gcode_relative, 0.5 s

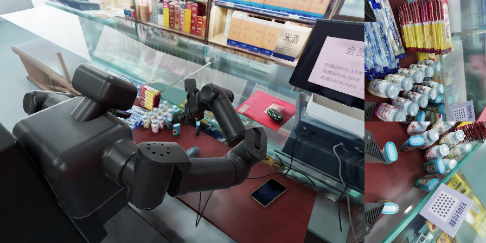R 496 16 140, 35 39 -85, 74 -67 0, 61. L 370 342 113, 78 -22 -59, -26 -97 2, 108. Camera -178 -465 866, 59 46 -67, 62 -78 0

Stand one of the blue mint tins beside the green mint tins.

T1 G91 G1 X50.7 Y-12.9 Z-16.1 A-2.3 B2.1 C-6.5 S36.5
